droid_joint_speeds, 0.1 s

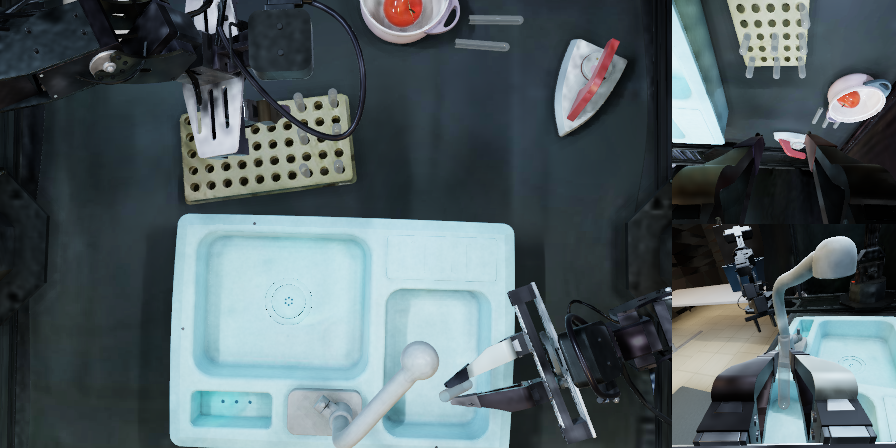R joints 21 -23 66 1 -36 9, -134 -122 219, -35 93 -15, 93 32 -18, 9. L joints 27 -4 14 -15 50 27, 160 60 225, 4 -53 -85, 100 9 -1, 31. Camera 3 1 875, 4 0 -100, 1 -100 0

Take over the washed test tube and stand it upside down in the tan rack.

[-0.10, 0.73, 0.22, 0.10, -1.60, -0.31, 1.00, -0.21, 0.17, -0.56, 0.14, 0.34, -0.28, 0.47]
